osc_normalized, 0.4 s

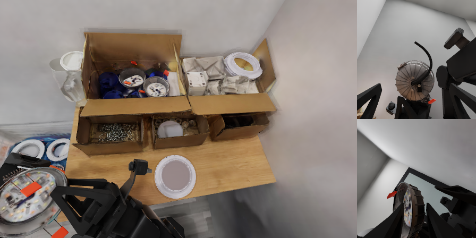R 288 -4 201, 44 71 55, 50 32 -81, 31. L 288 77 193, -15 -54 83, -97 26 0, 98. Camera 237 -144 503, 47 -19 -86, -14 -98 14

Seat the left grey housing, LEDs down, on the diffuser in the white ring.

[0.005, -0.005, 0.038, 0.216, 0.094, 0.092, 1.00, 0.010, -0.006, 0.013, -0.005, -0.001, -0.004, -0.99]
